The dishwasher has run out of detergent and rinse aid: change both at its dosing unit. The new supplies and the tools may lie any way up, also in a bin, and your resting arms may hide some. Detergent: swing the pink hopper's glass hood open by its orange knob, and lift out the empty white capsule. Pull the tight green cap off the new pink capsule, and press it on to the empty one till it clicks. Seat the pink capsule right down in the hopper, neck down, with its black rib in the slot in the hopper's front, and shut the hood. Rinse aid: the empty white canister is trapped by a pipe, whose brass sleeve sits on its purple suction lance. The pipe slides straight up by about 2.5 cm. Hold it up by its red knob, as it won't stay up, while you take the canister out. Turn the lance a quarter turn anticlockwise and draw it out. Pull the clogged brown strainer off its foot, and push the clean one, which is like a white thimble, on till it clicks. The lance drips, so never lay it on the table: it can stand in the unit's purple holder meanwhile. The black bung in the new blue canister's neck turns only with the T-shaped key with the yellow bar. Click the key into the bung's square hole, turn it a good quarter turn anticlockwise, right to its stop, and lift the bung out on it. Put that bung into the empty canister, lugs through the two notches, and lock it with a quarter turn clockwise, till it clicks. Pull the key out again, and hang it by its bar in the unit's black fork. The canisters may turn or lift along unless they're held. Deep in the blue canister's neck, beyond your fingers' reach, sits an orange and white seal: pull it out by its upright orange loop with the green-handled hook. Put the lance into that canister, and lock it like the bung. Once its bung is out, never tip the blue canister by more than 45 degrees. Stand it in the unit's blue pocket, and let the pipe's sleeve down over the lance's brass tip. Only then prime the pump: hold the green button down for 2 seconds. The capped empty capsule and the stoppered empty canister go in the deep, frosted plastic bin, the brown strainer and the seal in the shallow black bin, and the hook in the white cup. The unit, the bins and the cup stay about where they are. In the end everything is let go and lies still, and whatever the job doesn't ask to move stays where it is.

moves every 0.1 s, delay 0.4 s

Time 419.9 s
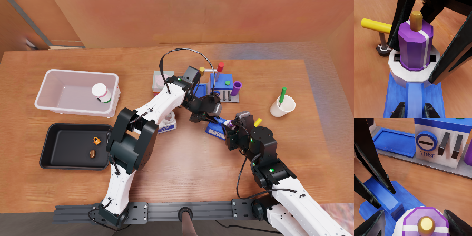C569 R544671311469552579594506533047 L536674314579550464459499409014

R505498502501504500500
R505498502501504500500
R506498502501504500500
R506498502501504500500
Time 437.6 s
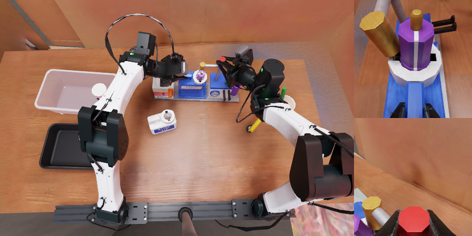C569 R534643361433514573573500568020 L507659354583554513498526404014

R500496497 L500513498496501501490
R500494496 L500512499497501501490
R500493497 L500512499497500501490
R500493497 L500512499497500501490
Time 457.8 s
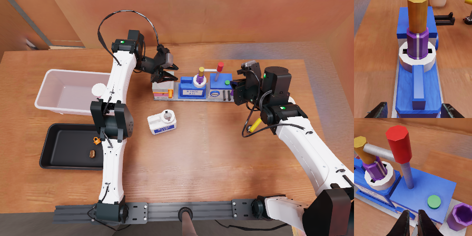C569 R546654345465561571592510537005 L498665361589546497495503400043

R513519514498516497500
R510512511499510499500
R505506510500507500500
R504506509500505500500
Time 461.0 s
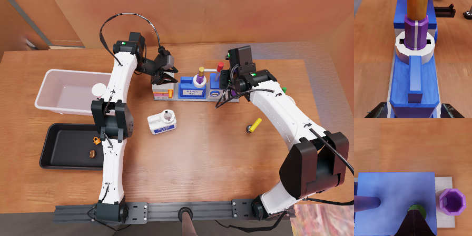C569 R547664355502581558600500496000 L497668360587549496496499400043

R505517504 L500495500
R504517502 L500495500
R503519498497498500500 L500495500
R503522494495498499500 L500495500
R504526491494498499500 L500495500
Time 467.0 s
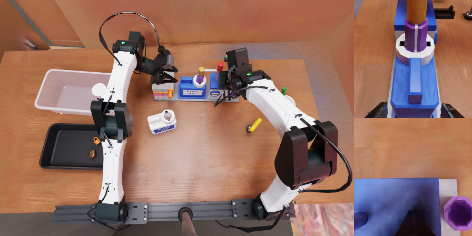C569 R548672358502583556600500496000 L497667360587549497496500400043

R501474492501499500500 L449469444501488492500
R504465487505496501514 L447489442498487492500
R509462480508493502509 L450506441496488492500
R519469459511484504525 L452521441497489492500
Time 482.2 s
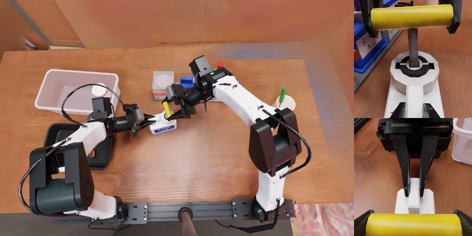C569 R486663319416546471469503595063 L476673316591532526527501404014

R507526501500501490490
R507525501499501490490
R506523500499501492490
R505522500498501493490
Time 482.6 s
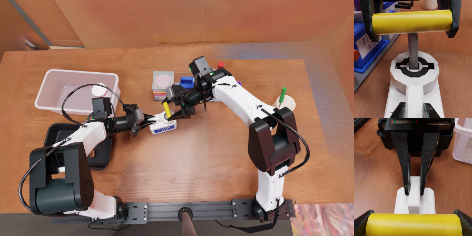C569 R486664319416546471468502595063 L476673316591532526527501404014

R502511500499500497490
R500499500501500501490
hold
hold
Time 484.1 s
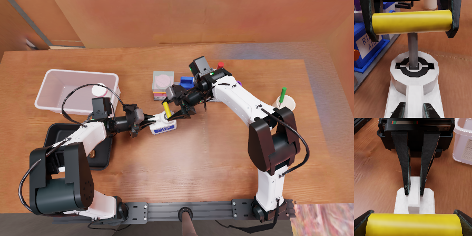C569 R486664319416545471468502595063 L476673316591532526527501404014

R506511503488542490490
R507512504484545492490
R508514504483548493490
R509512506484548496490
R509509507485548498490
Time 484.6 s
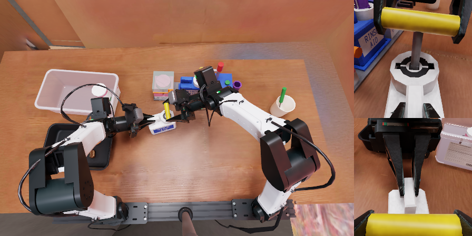C569 R486664319410542491487492599063 L475673316591532527528500404014

R509506507487548500490
R509502508490547502490
R507494509493547504490
R505486510496546506490
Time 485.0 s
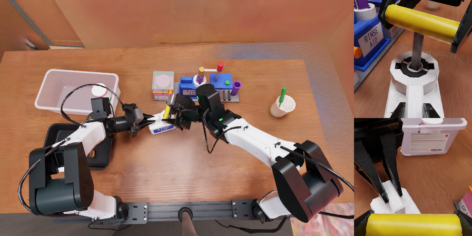C569 R485664319415544528529495596063 L475673316591532527528500404014

R506490509497546506490
R507493508497546506490
R506493508498546506490
R506493508499546506490
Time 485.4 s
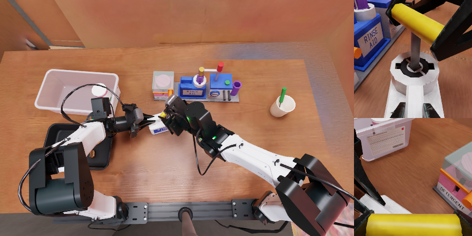C569 R486664321434546560567500574063 L475673316591532526528500404014

R506492507501546507490
R507492506502546507490
R506492505504533508490
R503491504506521509490
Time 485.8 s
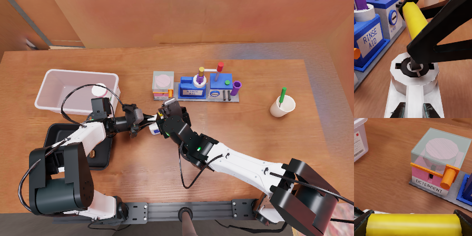C569 R487664321465548580592500540063 L475673316591532526527500404014

R505493506505506509490
R507494509503495509490
R505494506502487508490
R503494507500482505490
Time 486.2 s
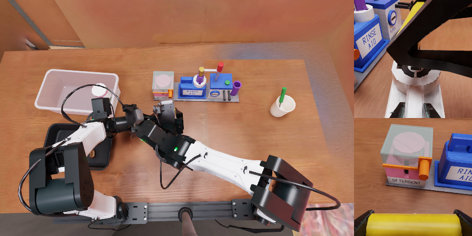C569 R487664321494550586600498508063 L476673316591531526527501404014

R501495506500486501490
R501495505500491499490
R499498502500496499490
R498501500500497499490
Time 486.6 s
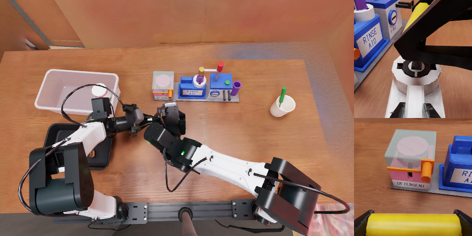C569 R488664321485546587599505515063 L475673316591532526527501404014

hold
hold
hold
hold
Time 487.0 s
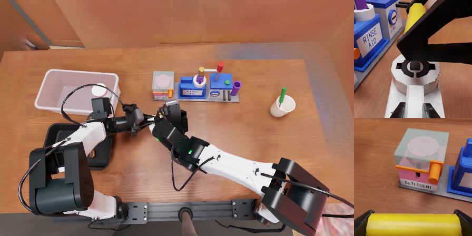C569 R488664321476546585597505525063 L475673316591532526527501404014

R498489502501499502490
R496477503503499504490
R498470505505501505490 L498515497496499504490
R499462507507503506490 L496530492491498507490
R499455508507503508490 L496529493492498507490
R498448508509503510490 L496528493492498507490
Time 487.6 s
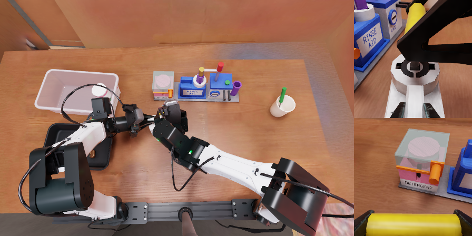C569 R487664321476546585597504525063 L475673316591532526527500404014

R497442510510504512490 L496522495494497507490
R496435511511504513490 L496516497495497506490
R498438506506502508490 L496516497494497506490
R500441501501500503490 L496516497494497506490
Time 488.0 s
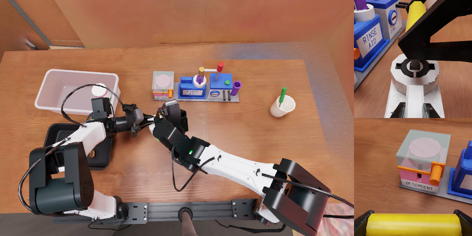C569 R487663321475546585596504526063 L475673316591531526527500404014

R500450502502500503490 L496516497495497506490
R498465503503501504490 L496516497495497506490
R499483503502502503490 L498508499498498503490
R500492502501502502490 L500499501501500500490
R499491503502502503490
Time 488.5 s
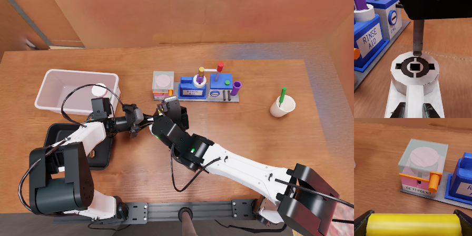C569 R487655320475547585596503527063 L475673316591531526527500404014

R500490503502502502490
R500490503502502502490
R500491503502502502490
R500491503502502502490
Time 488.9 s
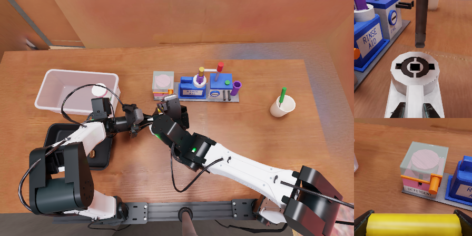C569 R487654320474547584596504528063 L475673316591531526527500404014

R500491503502502502490
R500490503502502502490
R500491503502502502490
R500491503502502502490
R500491503502502502490
R500491503502502502490
R500491503502502502490
R500491503502502502490
R501491503502502502490
R500492502
R500492502
R500493502
R499493501
R499493501
R499493501
R499493501
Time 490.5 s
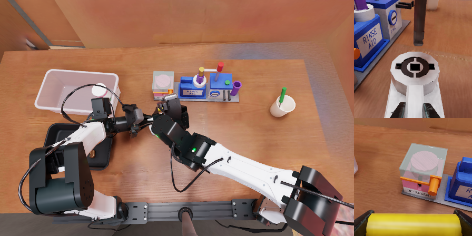C569 R488653321475547585596504527063 L475673316591531526527500404014

R499493501
R499493501
R499493501
R499493501
R524492504500504501490 L497488503500499502490
R549491507500508499490 L494476505501498502490
R570501509500510498490 L486462509504496507490
R576516507499510497490 L481449513507496511490
R573534505497509495490 L470438520513496516490
R568543503496507494490 L464429526519497519490
R565546502496506494490 L461425528523498523490
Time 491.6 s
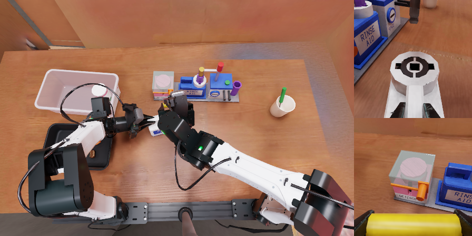C569 R496649323479545587598506521063 L475672315590535525528496404014

R564546502495505494490 L461426526522499525490
R563545501495505494490 L458431525519499527490
R562543501495504494490 L456437525517499528490
R543533507495501495490 L452442525514499531490
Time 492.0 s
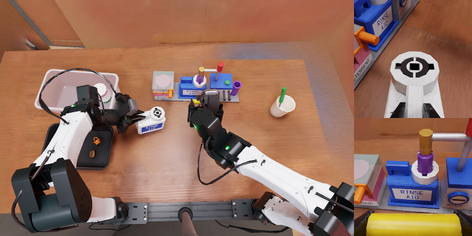C569 R521655327492544590600506506063 L466662318580554527534497406014

R525525514495498495490 L450449525511499533490
R507520510495495496490 L448459526509501535490
R500518503494495497490 L447464526508502537490
R497509500497495498490 L443473527505502538490
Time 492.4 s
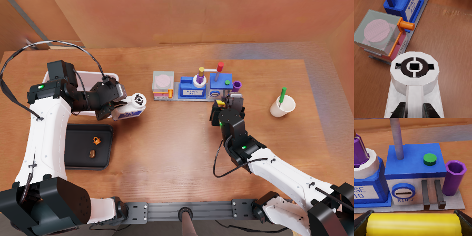C569 R543666331505544590600503493063 L452645324559573534533516407014

R497506500498497499490 L440481526503501539490
R498506500498497499490 L436491525501500538490
R499507500498497499490 L433498523500499537490
R499507500498497499490 L438508520497500533490
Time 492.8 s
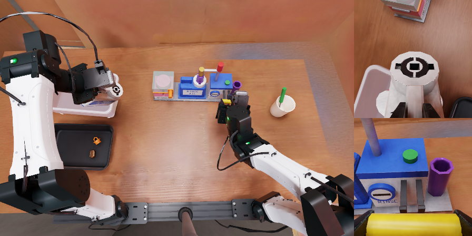C569 R547670333506546589600501493063 L436637331528590534523528407014

R499507500498498498490 L441514519495501531490
R499508499497498498490 L444517517495500527490
R500507499497498498490 L447517517496500525490
R499507500497498498490 L460521510494500516490
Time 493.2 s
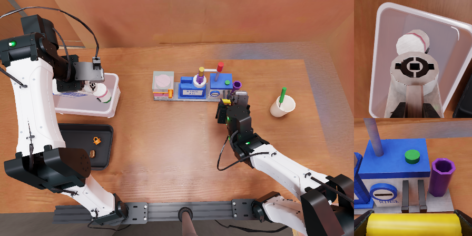C569 R547669334505546589600501494063 L417640338492596528511529405014

R499507500497498498490 L472527504492501508490
R499508499497498498490 L483529504493501501490
R500509499497498498490 L489526507496501497490
R500509499497498498490 L492526507496501495490
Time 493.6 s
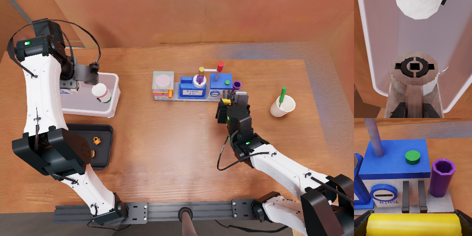C569 R547669334505546589600501494063 L401651345466592521502523403014

R500509498497498498490 L493527508496500495490
R500509498497498498490 L493522509498500495490
R500509498497498498490 L493515510500500495490
R500509498497498498490 L494508510501500495490
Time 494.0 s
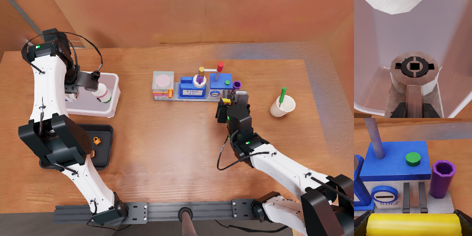C569 R547669334505545589600501494063 L396664344464593508501509400014

R500509498497498498490 L494504511502500495490
R500509498497498498490 L497500510505500496490
R500508498497498499490 L499496509507500496490
R500506498 L500500506506500496490
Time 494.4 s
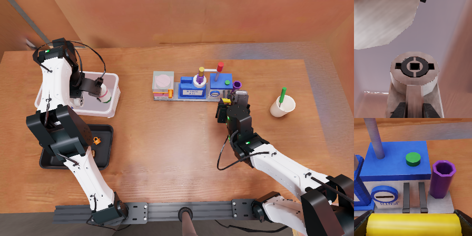C569 R547669334505545589600501494063 L394677344467594498501498400014

R501505498 L501504505505500496490
R501505498 L501504505505500496490
R501505499 L501503504504500495490
R501505498 L504500505504500495490
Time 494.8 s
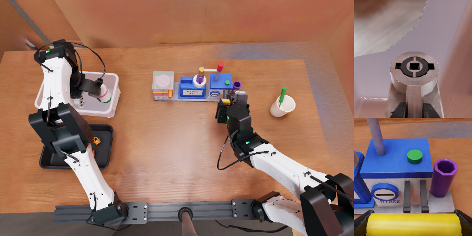C569 R547670334504546589600500496063 L393680344468595496501496400014

R501505498 L507498507505501495490
R501505499 L506498507505501495490
R501504498 L506498507505500495490
R501504498 L506498507504501495490
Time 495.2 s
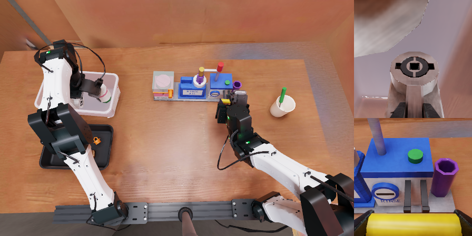C569 R547670334503547588600500496063 L393680345467594497501497400014

R501504499 L506498507505500495490
R501504498 L505497507505500495490
R501504498 L505498507504500495490
R501504499 L506498507505501496490
R501504499 L505497507505500496490
R501504499 L505498506504500495490
R501504498 L505498507505500495490
R501504498 L506498507505500495490
R501504499 L506498507504500495490
R501504499 L506498507505500495490
R501504499 L505498507505500495490
R501503498 L505498507505500495490
R501503498 L506498507504500495490
R501503499 L506498507504500495490
R501503499 L505497507505500495490
R501503499 L505497508505500496490
R500502498 L505498507504500495490
R500502498 L505498507505500495490
R500502499 L505498508505500495490
R500502499 L506498507505501495490
R500502499 L506498507505501495490
R500502499 L506498507504500495490
R501501505 L506498507504500496518
R501500511501501500490 L505498507505500496518
R501498516 L505498507505500495514
R499493520 L505498506504500495500
R499490521503500501490 L506497506504500495500
R498491521503499501490 L505497507505500495500
R498491521503499501490 L507492506503500495500
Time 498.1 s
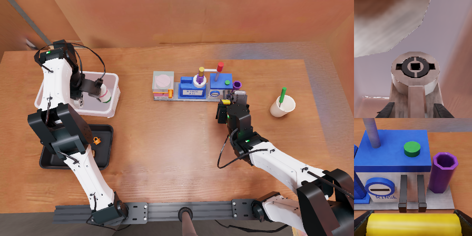C569 R548673335504549587600499496063 L393680345467594498501498400031

R499492521503499500490 L509488503501500494500
R499492515503500501490 L509477507503499494500
R498492509 L507468511506499495500
R498492506 L503468511507499499500
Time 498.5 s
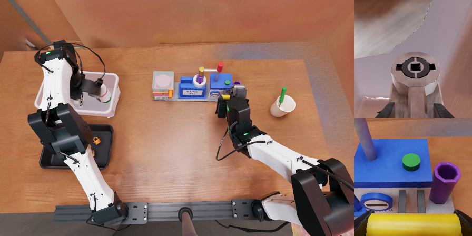C569 R548673340505549587600499495063 L393680345467594497501497400031

R499492506502499501490 L499473509507500502500
R499493505 L500484507506500501500
R499493505 L501487506505500500500
R499493504 L503488506505500499500
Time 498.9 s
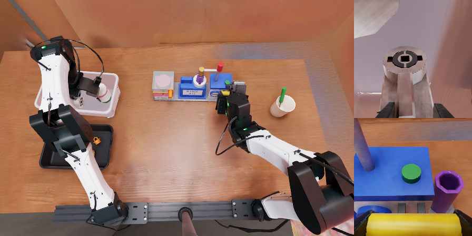C569 R548672344504549587600499495063 L393674343468595493501493400031

R499493504 L504488507506500499500
R499493504 L504489507506500498500
R498493504 L505489507506500498500
R499493504 L505489506506500498500
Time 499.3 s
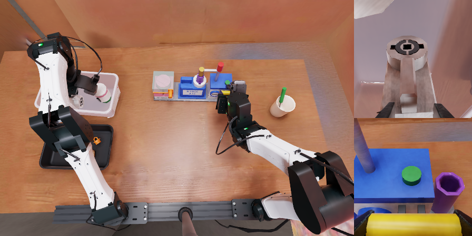C569 R548672344504549587600499496063 L392671343466594494501494400031

R499495503 L505489506506500498500
R499496503 L505489505505500498500
R499496503 L505488506506500498500
R499496503 L505488506506500498500
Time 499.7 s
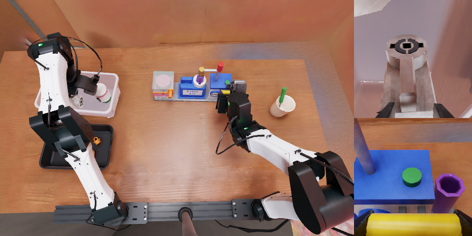C569 R548672344504548588600499496063 L392671343465594493501493400031

R499496503 L506488506506500498500
R499496503 L505488506506500498500
R499497502 L505488506506500497500
R499498501 L505488506506500497500
L505488507506500498500
L505488507506500498500
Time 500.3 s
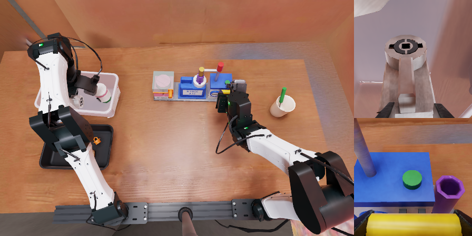C569 R548671345503548588600500496063 L392672343465594493501493400031

L505488507506500498500
L505488508506500498500
L505488508506500498500
L505488508506500498500
L505488508507500498500
L505488508507500498500
L505488507506500497500
L505488506506500497500
R499509497500500499490 L505488508506500498500
R499518493499501498490 L505488508506500498500
R500524492497501498490 L505488508507500498500
R502528489496501497490 L505488508507500498500
R502526489496501498490 L505488507506500497500
R503525489496501498490 L505488506506500497500
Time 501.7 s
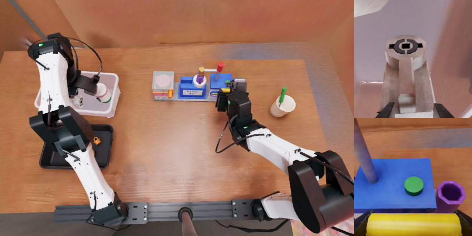C569 R548670346503545589600501496063 L392672343465594493501493400031

R503523490497500498490 L505488508506500498500
R503523490497500498490 L505488508506500498500
R502520489496500498490 L505488508507500498500
R503517489496500498490 L505488508507500498500
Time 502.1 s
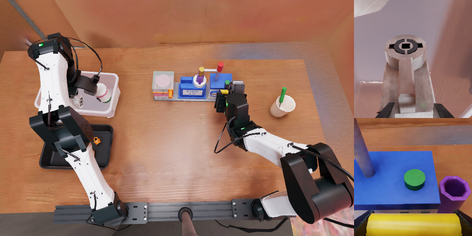C569 R547674346504545589600500496063 L392672343465594493501493400031

R503510493497500499490 L505488507506500497500
R503506497498500500490 L505488506506500497500
R502506497 L505488508506500498500
R501506497 L505488508506500498500
